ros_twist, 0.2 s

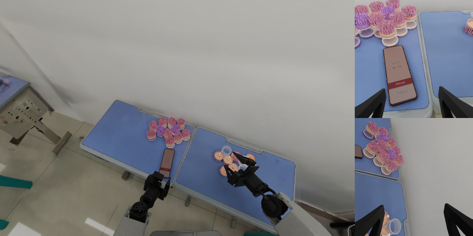R 416 -165 272, 83 47 -30, 52 -45 73, 70. L 393 123 117, 78 -39 -49, -45 -89 -1, 61. Base. Camera 161 61 972, 56 -1 -83, -1 -100 0

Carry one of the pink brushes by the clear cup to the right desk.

right_twist: {linear: {x: 0.000, y: 0.000, z: 0.000}, angular: {x: 0.00, y: 0.00, z: 0.00}}
right_gripper: {position: 0.071}
left_twist: {linear: {x: 0.000, y: 0.000, z: 0.000}, angular: {x: 0.00, y: 0.00, z: 0.00}}
left_gripper: {position: 0.063}
cmd_vel: {linear: {x: 0.048, y: -0.014}, angular: {z: 0.06}}
